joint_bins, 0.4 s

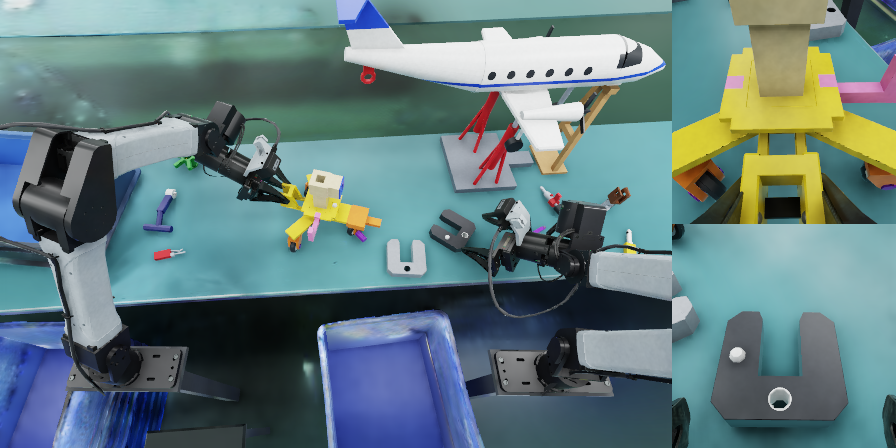R joints -6 79 16 15 -48 -42, 270 -302 47, 52 70 -49, 81 -58 3, 97. L joints -21 122 86 -43 59 77, 345 114 91, -21 -84 -50, -97 25 0, 32. Camera -85 -3 714, 49 1 -87, 1 -100 -1

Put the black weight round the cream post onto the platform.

140 150 127 161 136 141 255 128 128 128 128 128 128 52
